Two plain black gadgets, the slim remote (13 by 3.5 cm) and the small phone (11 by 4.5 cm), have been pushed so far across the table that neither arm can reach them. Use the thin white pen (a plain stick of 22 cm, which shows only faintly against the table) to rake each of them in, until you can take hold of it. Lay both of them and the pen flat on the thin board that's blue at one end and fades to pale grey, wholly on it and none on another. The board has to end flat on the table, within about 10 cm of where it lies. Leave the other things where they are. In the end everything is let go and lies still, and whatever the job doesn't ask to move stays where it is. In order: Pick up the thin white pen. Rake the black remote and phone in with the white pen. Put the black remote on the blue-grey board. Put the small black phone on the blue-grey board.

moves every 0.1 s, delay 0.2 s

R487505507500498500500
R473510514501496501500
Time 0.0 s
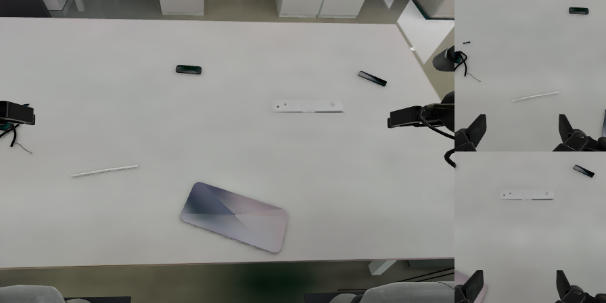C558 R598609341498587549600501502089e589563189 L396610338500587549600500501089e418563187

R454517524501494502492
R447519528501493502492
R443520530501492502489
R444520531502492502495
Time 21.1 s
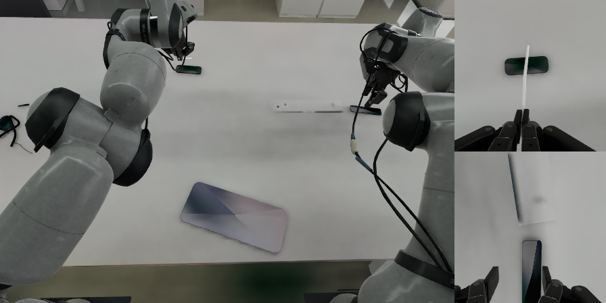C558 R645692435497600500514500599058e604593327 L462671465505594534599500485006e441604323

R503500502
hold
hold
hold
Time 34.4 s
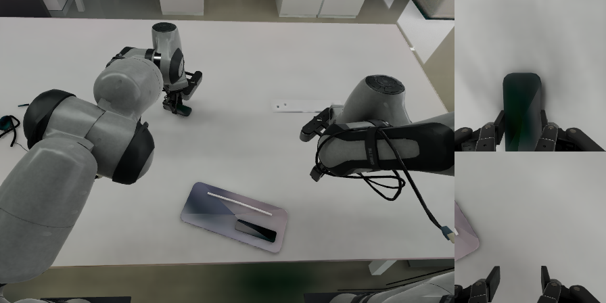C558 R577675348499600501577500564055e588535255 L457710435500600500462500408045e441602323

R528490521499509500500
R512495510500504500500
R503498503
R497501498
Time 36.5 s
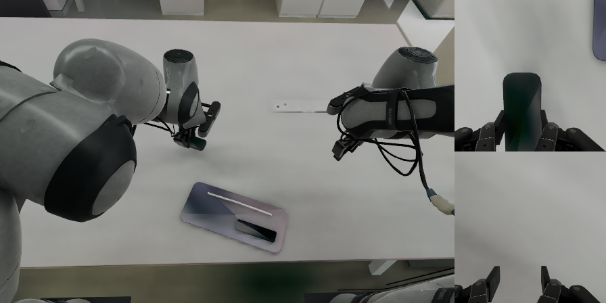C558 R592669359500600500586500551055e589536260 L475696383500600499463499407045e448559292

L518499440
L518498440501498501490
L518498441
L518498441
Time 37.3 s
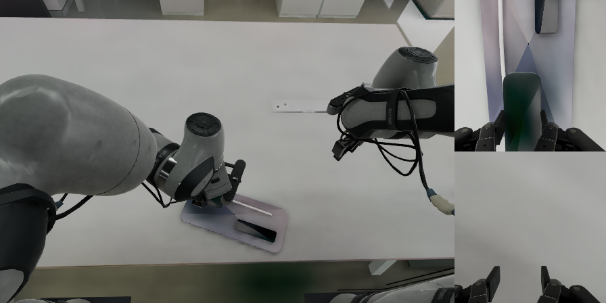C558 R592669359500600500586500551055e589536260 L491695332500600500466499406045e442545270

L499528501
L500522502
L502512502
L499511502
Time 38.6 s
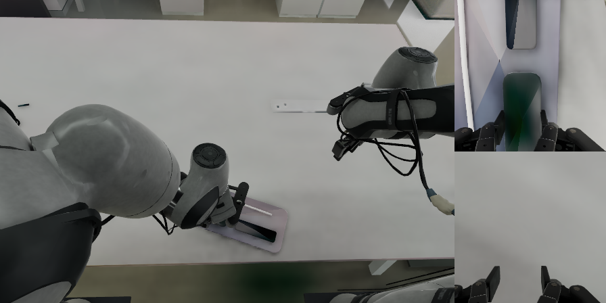C558 R592669359500600500586500551055e589536260 L493707324500600500467500406045e449549272

L500499500500500500513
L500484500
L499468500
L487460506
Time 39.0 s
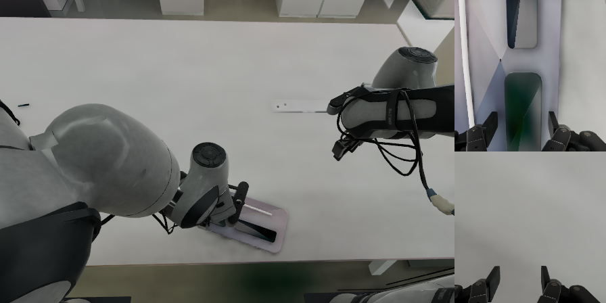C558 R592669359500600500586500551055e589536260 L493706325500600500467500406066e447548271

L473466513
L454478525
L446481530
L441482534
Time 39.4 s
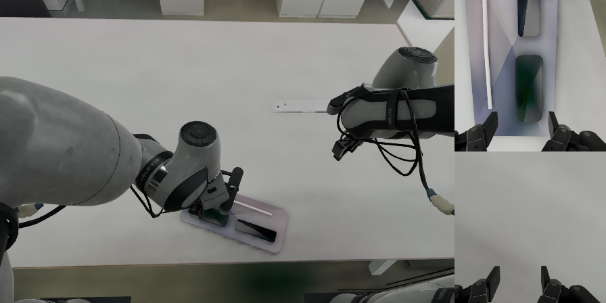C558 R592669359500600500586500551055e589536260 L486692329500600500467500406066e435541268

L443482533
L457486525
L467490518
L486496508
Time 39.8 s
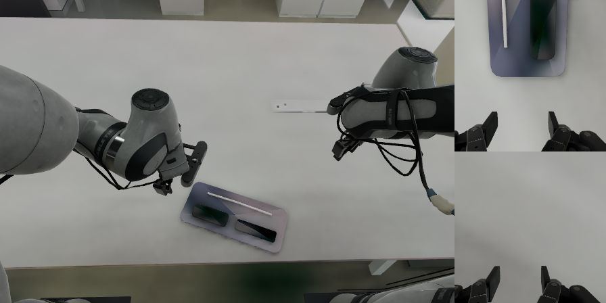C558 R592669359500600500586500551055e589536260 L463685343500600500467500406066e423538268

L496499503
L502500500
hold
hold
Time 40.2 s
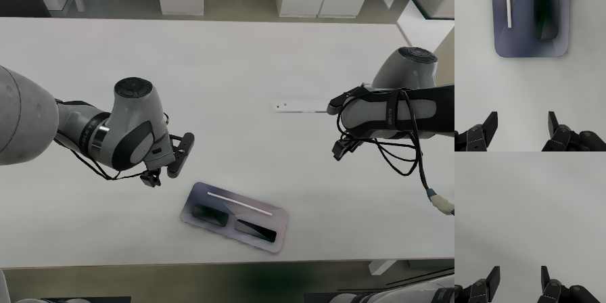C558 R592669359500600500586500551055e589536260 L457683347500600500467500406066e420538268

hold
hold
hold
hold
hold
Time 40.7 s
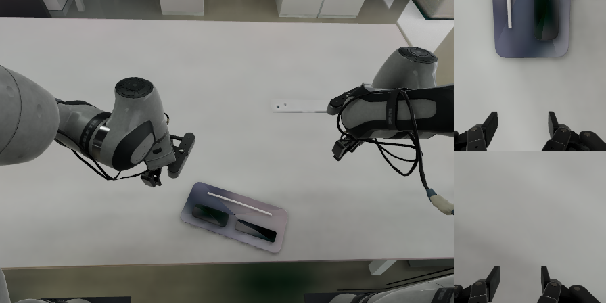C558 R592669359500600500586500551055e589536260 L457683347500600500467500406066e420538268

hold
hold
hold
hold
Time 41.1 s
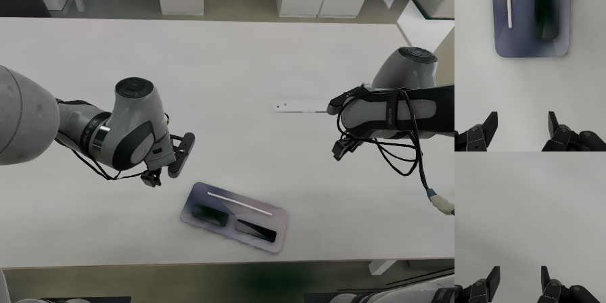C558 R592669359500600500586500551055e589536260 L457683347500600500467500406066e420538268

hold
hold
hold
hold
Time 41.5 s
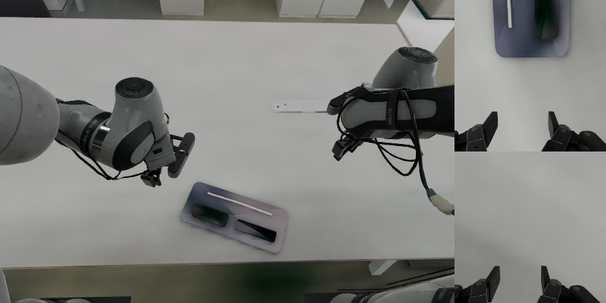C558 R592669359500600500586500551055e589536260 L457683347500600500467500406066e420538268

done
